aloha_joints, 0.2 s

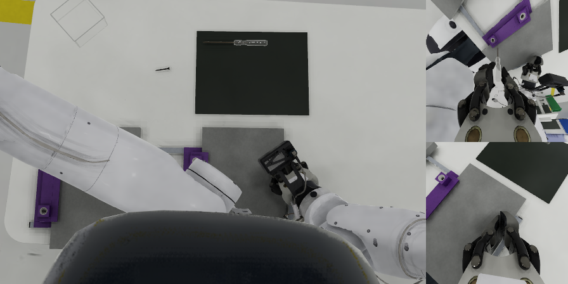R joints -24 -43 -37 -101 -14 29 -14, 336 -117 43, 57 48 -66, 65 -76 1, 0. L joints -14 -78 30 -119 -162 9 60, 214 18 193, 1 -1 -100, 87 -50 1, 12. Camera 183 0 1062, 18 2 -98, 10 -100 0
[-0.237, -1.366, 0.531, -2.084, -2.827, 0.164, 1.040, 0.10, -0.414, -0.745, -0.645, -1.767, -0.236, 0.510, -0.247, 0.00]

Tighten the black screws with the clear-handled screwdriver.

[-0.175, -1.286, 0.537, -2.115, -2.753, 0.183, 1.067, 0.04, -0.416, -0.745, -0.647, -1.766, -0.233, 0.507, -0.241, 0.00]
